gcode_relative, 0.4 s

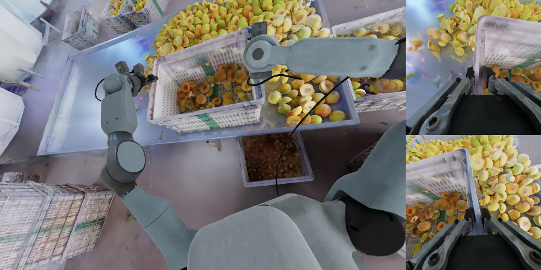R 608 -260 629, 59 -19 -78, -43 -90 -10, 15. L 848 205 622, 61 -23 -76, -26 -96 8, 16. Camera 129 -65 1234, 41 21 -89, -34 -87 -36

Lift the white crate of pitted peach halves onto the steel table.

T1 G91 G1 X-0.2 Y-1.4 Z-5.8 A-0.3 B-0.3 C0.0 S0.0
T2 G91 G1 X1.1 Y1.5 Z-5.8 A0.0 B-0.1 C-0.1 S0.0
